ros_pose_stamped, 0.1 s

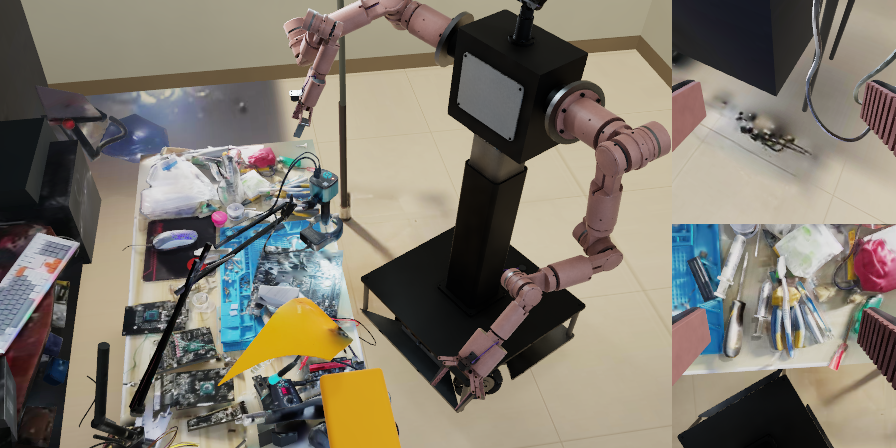R 461 -386 262, 32 -19 -93, -51 -86 0, 81. L 583 442 -7, 75 0 -67, 1 -100 1, 81. Base. Camera 1360 1076 1512, -42 -59 -69, -81 58 0
right_pose: {position: {x: 0.4611, y: -0.3863, z: 0.2624}, orientation: {x: 0.948, y: -0.257, z: 0.181, w: 0.050}}
right_gripper: {position: 0.0814}
left_pose: {position: {x: 0.5827, y: 0.4424, z: -0.0069}, orientation: {x: 0.913, y: 0.005, z: 0.409, w: 0.002}}
left_gripper: {position: 0.0814}
base: {forward: 0.0000, left: 0.0000, turn_left: 0.000}

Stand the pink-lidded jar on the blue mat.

right_pose: {position: {x: 0.4609, y: -0.3861, z: 0.2622}, orientation: {x: 0.948, y: -0.257, z: 0.181, w: 0.050}}
left_pose: {position: {x: 0.5827, y: 0.4423, z: -0.0068}, orientation: {x: 0.913, y: 0.005, z: 0.408, w: 0.002}}
base: {forward: 0.0096, left: -0.0028, turn_left: 0.011}
